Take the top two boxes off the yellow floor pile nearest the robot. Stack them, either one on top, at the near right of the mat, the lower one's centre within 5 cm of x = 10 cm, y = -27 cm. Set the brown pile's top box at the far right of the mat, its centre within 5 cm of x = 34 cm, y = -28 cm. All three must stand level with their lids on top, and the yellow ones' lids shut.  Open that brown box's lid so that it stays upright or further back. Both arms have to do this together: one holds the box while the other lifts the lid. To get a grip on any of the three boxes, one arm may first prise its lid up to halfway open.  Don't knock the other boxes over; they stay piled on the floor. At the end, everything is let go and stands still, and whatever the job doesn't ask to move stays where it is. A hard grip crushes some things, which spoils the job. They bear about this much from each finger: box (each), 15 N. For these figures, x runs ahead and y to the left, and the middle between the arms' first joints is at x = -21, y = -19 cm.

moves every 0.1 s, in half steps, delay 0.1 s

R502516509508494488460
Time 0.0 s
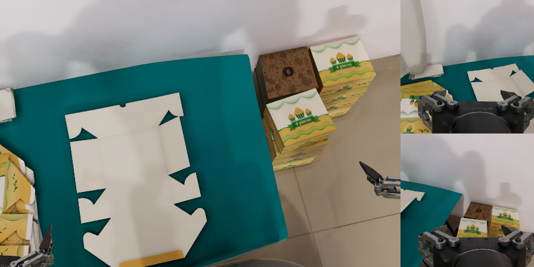C572 R583710313463560571588499547104e607670168 L424709280504556583600501495104e468674141

R503534518517488476460
R503554520518486472460e536478504
R505564520518486472460e543480510
R503570520518486472460
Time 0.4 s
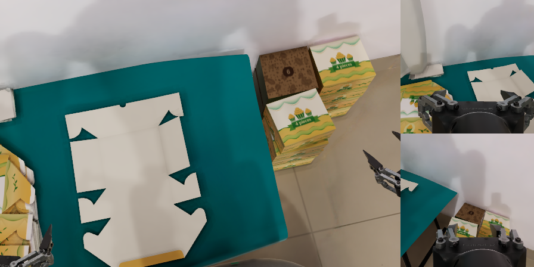C572 R584716318468556576583477552057e610669169 L424709280504556583600501495104e468674141

R505570520516486473468
R504566524518486474483
R507564527518486472494
R504570522518486472500e518518530
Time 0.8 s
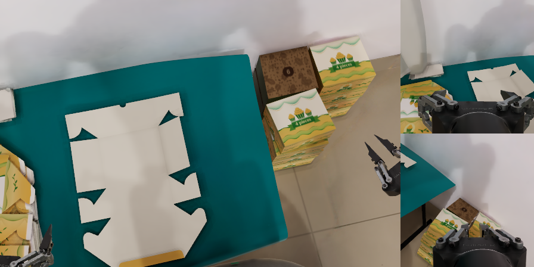C572 R585728322471551581570453555020e615670173 L424709280504556583600501495104e468674141

R505566524518486472500e516522532
R504570522518486474500
R505568526518488472500
R507570525518488472500
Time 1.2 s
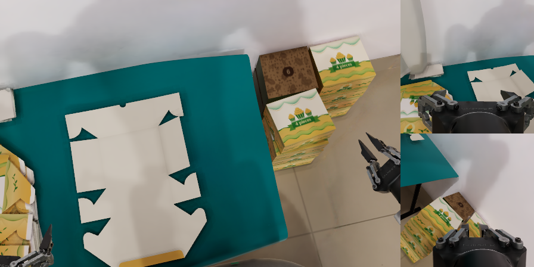C572 R585741328473545585552432552020e617675179 L424709280504556583600501495104e468674141

R505568524518486472500
R508570523518486472500
R505570524518486472500
R505572524518488472500
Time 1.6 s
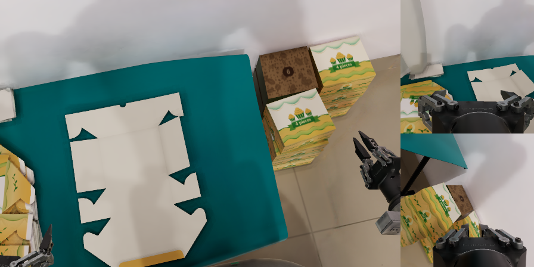C572 R586753333472537589531416545020e617681187 L424709280504556583600501495104e468674141

R504568522518488474500
R502548513509492484500
R503540511506494485500
R498534514511492484500
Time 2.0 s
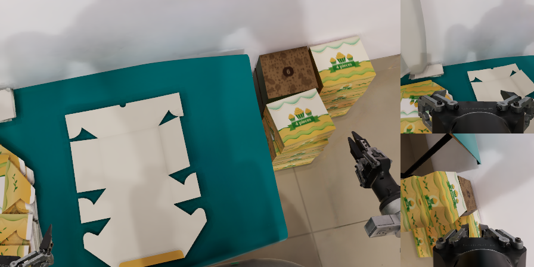C572 R587764336471532590514408537020e616687195 L424709280504556583600501495104e468674141

R499538512510494486500
R502532509508496488500
R501520504504498493500
R499516504504496493500
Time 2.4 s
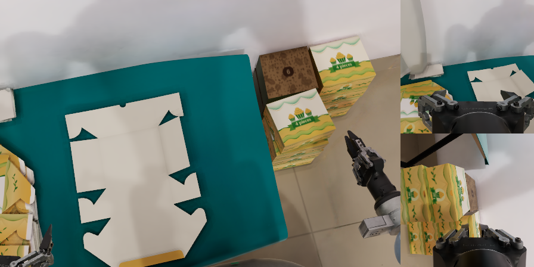C572 R586769338470528591504405530020e615690200 L424709280504556583600501495104e468674141

R496516505505494491500
R498516506505496491500
R500514506507496492500
R499516504507496492500
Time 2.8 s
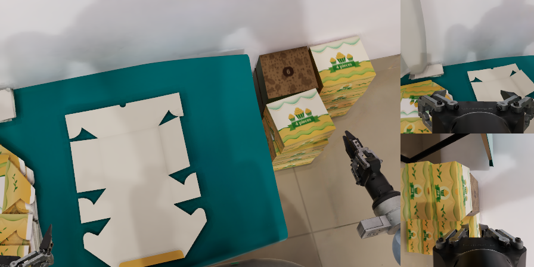C572 R586772339469526591497404527020e615691203 L424709280504556583600501495104e468674141

R499516504505496491500
R499512504504498493500
R501506502
hold
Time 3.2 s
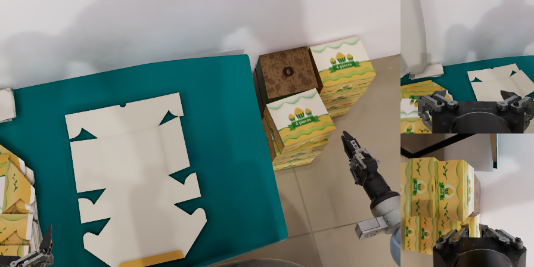C572 R586774340469524592492403523020e615693206 L424709280504556583600501495104e468674141

hold
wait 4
R478508498
R458516494
R442522492
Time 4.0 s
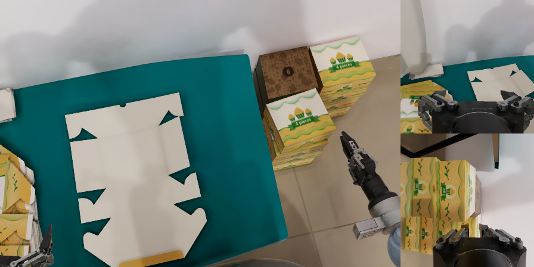C572 R583776340469524592491403523020e614694206 L424709280504556583600501495104e468674141

R448522493
R449520496499498502500
R449520496
R465514507
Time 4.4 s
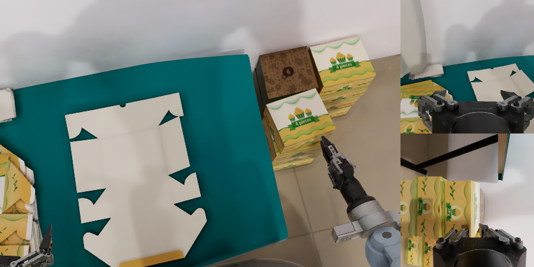C572 R573780338468524592492403523020e608696207 L424709280504556583600501495104e468674141

R479508515
R494500521
R494498519
R495496509e510498507
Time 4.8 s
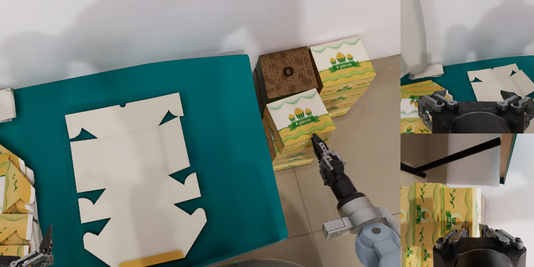C572 R569781341468524591492403523020e606698209 L424709280504556583600501495104e468674141

R497494503e514494502
R500492500
R500492500
R502494499
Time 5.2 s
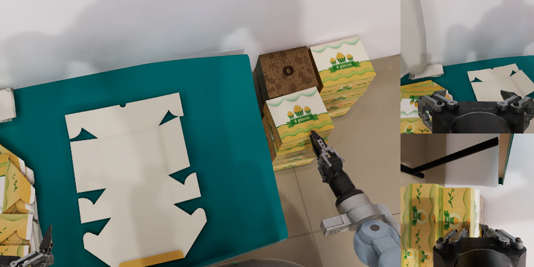C572 R568780342468524591492403523020e607698210 L424709280504556583600501495104e468674141

R502494499
R504492499
R504492499
R506492500
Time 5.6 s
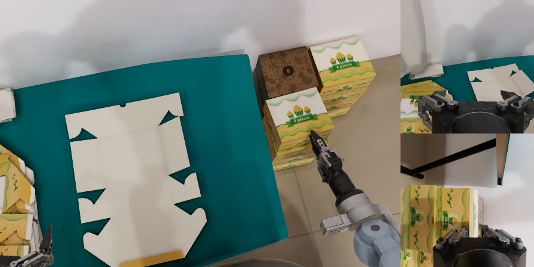C572 R567779342467524591492403523020e608698209 L424709280504556583600501495104e468674141

R506492500
R505496504
R503498505
R502490509
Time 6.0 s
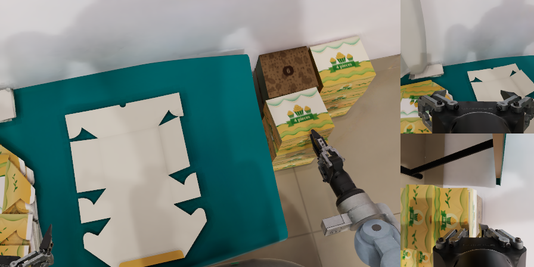C572 R567778342467524591492403523020e608697209 L424709280504556583600501495104e468674141

R501482511
R501470511
R504470507
R502466507
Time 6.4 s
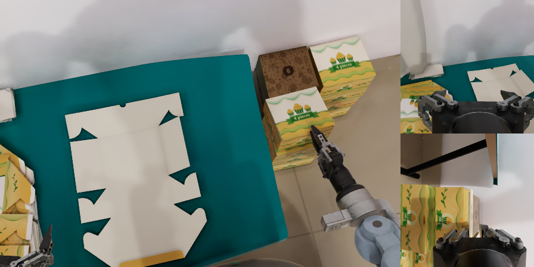C572 R567774344467525591492403523020e609697208 L424709280504556583600501495104e468674141

R502464509
R499462512
R498462514e520490497
R497460518e518490501
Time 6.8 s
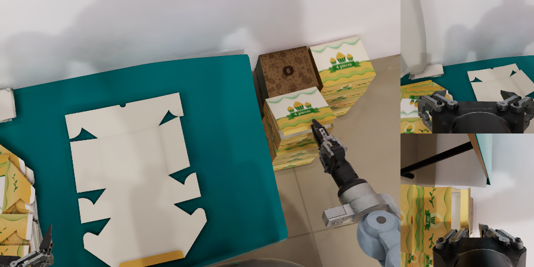C572 R566768346468525591492403523020e611695207 L424709280504556583600501495104e468674141

R494462519
R495474511
R503488505
R504500499
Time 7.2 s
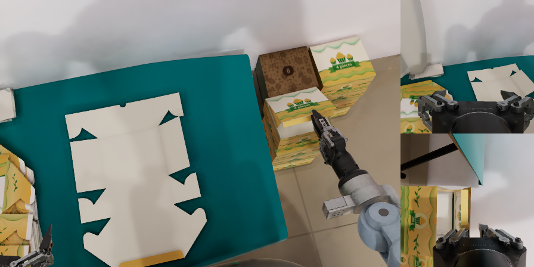C572 R565762349467524591492403523020e613694207 L424709280504556583600501495104e468674141

R504500499
R504500499
R504500499
hold
hold
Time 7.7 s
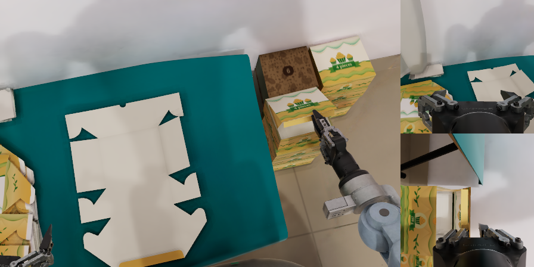C572 R566762349468524591492403523020e613694207 L424709280504556583600501495104e468674141

R504504493
R506508485
R527518470
R547526461
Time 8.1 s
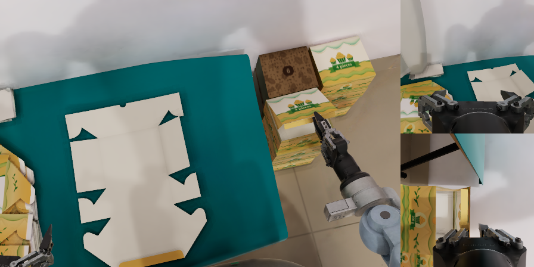C572 R567762347467524592492403522020e614694206 L424709280504556583600501495104e468674141

R539522472
R516512488483512539500
R500500500470522581500
R498498499467526594500
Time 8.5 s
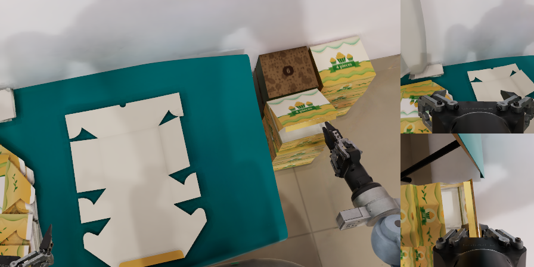C572 R572765343468525591513406531020e614692203 L424709280504556583600501495104e468674141

R500500500467528594500
R500500500467528594500
R498500499467528594500
R500500500467528594500e487504496
